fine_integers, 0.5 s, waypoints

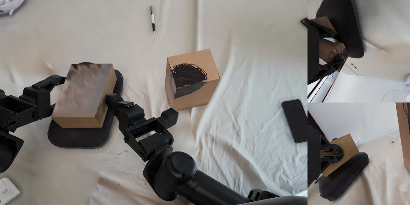R 496 101 154, 83 42 -36, -48 24 -85, 5. L 556 230 152, 50 -54 -68, 64 -30 71, 66. Camera 151 45 904, 37 -9 -92, -23 -97 0
49561,10096,15427,-14039,13681,-4402,459,55622,22990,15214,20380,11290,2370,6629

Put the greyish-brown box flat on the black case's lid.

51371,12781,14248,-13949,13453,-4316,469,57240,23215,13261,20445,10891,2138,6585
